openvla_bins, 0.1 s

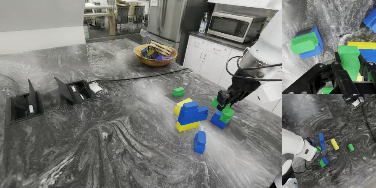R 306 46 562, -12 68 72, -93 18 -32, 31. Camera 497, 5 -82 -57

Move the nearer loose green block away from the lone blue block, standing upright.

134 124 137 128 123 124 0
